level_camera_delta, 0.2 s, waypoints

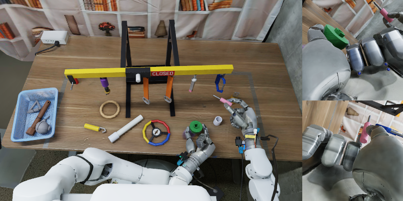R 322 814 455, -78 4 63, -58 -40 -70, 11, tips -50 -151 232, -51 -170 232, -27 -142 137, -6 -144 132, 16 -145 128. L 207 949 401, -19 -16 97, 98 -7 18, 55, tips -54 137 229, -55 207 229, -21 153 128, -1 156 123, 20 157 118. Camera 1015, 0 87 50, 100 0 0

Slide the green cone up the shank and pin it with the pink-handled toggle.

R490495491507502493489t500501500i500500500 L500480501494501497481t500499500i500499500m500500500l500500500
